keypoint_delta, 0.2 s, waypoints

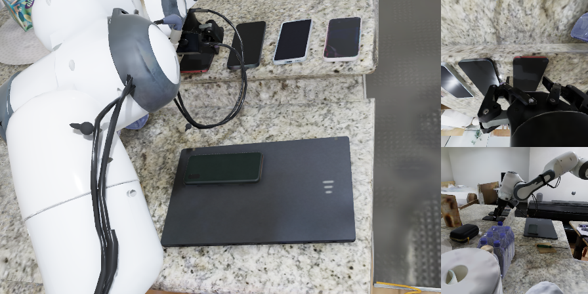R -211 660 989, 10 93 35, -97 1 25, 88. Camera 789, -17 69 70, 97 24 0

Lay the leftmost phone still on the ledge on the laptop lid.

R500505505501501502492497502
